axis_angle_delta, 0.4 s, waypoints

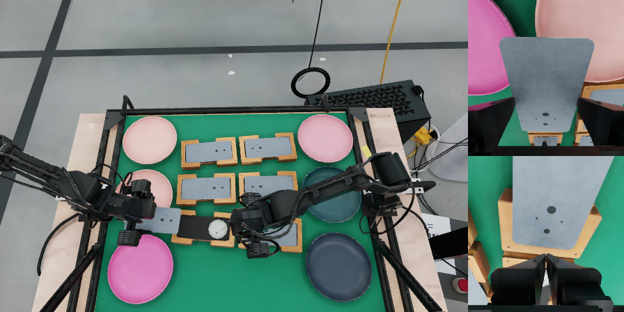R -88 -27 52, -3 38 -93, -100 -8 0, 0. L -60 258 102, -4 -42 -91, 100 -9 -1, 73. Camera -274 -6 989, 42 1 -91, -1 -100 -2

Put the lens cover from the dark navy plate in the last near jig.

right position: 0.0 -3.6 -1.0; rotation: 0.05 -0.02 -1.00 9.2
left position: 0.0 0.0 0.0; rotation: 0.90 -0.21 0.37 0.1; gripper: 3.3
